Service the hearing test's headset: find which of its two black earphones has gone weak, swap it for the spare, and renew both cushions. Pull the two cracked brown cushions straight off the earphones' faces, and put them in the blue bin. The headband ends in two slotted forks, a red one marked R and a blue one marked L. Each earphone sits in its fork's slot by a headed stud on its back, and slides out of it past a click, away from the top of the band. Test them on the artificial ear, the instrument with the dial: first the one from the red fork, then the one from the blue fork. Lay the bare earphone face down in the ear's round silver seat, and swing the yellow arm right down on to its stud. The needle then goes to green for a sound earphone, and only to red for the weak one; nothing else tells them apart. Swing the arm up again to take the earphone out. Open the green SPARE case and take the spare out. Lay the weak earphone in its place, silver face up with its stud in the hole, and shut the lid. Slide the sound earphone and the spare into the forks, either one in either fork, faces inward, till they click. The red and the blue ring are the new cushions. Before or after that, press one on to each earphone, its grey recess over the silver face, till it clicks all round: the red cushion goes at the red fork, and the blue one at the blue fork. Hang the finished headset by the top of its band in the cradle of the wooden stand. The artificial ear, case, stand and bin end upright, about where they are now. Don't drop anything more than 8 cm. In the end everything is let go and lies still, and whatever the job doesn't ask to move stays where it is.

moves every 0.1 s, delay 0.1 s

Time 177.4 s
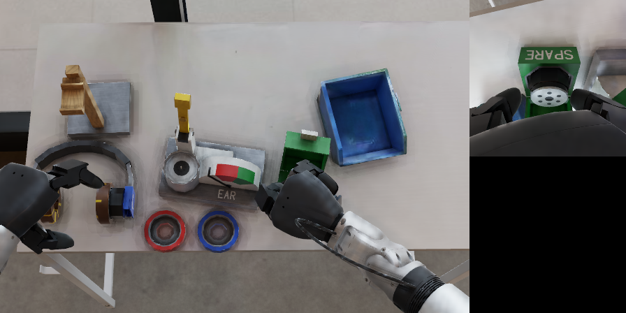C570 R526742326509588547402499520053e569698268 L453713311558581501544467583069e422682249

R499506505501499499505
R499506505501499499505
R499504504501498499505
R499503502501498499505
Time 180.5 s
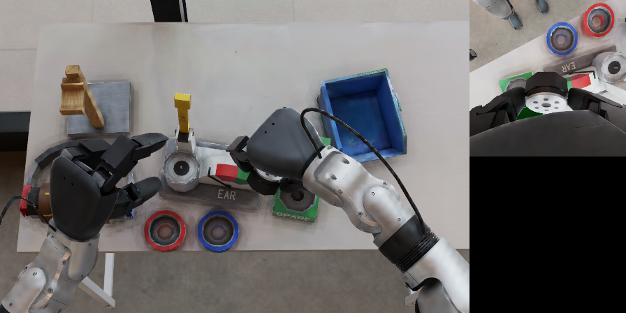C570 R511718326480596480414492550043e562690280 L480684318579531553512407535064e430697254

R487477500480509512490 L504499498
R487477500480509512490 L504499498
R487478500480509512490 L504500498
R487478500480509512490 L504500498
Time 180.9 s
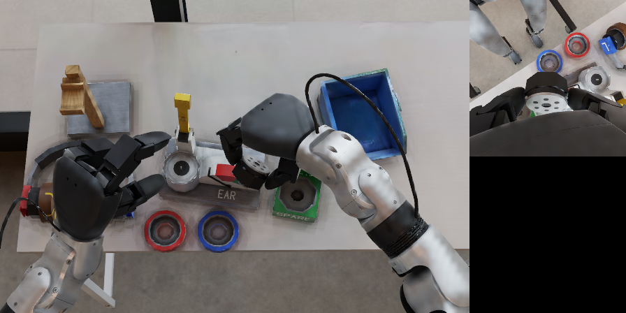C570 R507712326467587463419495559043e559689283 L481684317579530553512407535064e430698254

R487477500481509512490 L503500499
R487477499481509512490 L502499499
R487477499480509512490
R486477499480508512490
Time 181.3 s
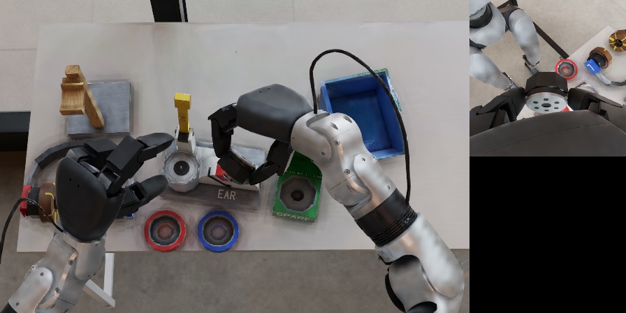C570 R502705325453572449426500568043e555688286 L481684317580530553513407534064e430698255

R487477499480508512490
R487477499480508512490
R487477499480508512490
R487478498481508512490
